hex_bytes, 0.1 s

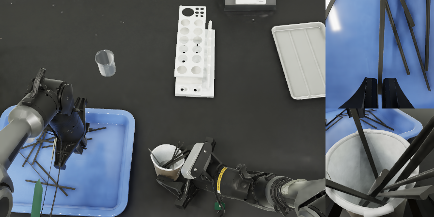R -14 819 307, -82 41 40, 45 2 89, 54. L -218 812 357, 0 100 -1, 20 1 98, 3. Camera 862, -3 87 48, 100 4 0

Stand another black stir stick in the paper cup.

8008008008008008007287DC8027E57F17E0805FD7
